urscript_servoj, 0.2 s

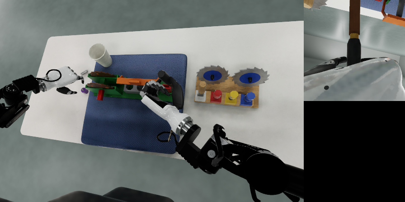R joints 57 -36 7 115 148 21 5, 418 -47 250, 92 2 -39, -11 97 -21, 23, tips -36 123 221, -31 163 205, -40 120 159, -60 125 150, -80 130 142. L joints -59 53 11 -58 104 9 -25, 427 385 52, -12 -22 -97, 88 -47 0, 45, tips 36 112 226, 30 175 207, 41 123 159, 61 128 151, 82 135 145. Camera 228 -136 745, 22 23 -95, 14 -97 -20
servoj([0.9957, -0.6254, 0.1243, 2.0137, 2.5820, 0.3743, 0.0806]) # right
rq_move(194) # right
set_thumb([-0.036, 0.123, 0.221]) # right
set_index([-0.031, 0.163, 0.205]) # right
set_middle([-0.040, 0.120, 0.159]) # right
set_ring([-0.060, 0.125, 0.150]) # right
set_little([-0.080, 0.130, 0.142]) # right
servoj([-1.0296, 0.9270, 0.1969, -1.0152, 1.8084, 0.1651, -0.4316]) # left
rq_move(131) # left
set_thumb([0.036, 0.112, 0.226]) # left
set_index([0.030, 0.175, 0.207]) # left
set_middle([0.041, 0.123, 0.159]) # left
set_ring([0.061, 0.128, 0.151]) # left
set_little([0.082, 0.135, 0.145]) # left

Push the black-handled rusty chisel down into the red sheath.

servoj([0.9184, -0.5254, 0.2107, 1.9917, 2.5412, 0.4668, 0.1429]) # right
rq_move(255) # right
rq_move(138) # left
set_thumb([0.036, 0.111, 0.226]) # left
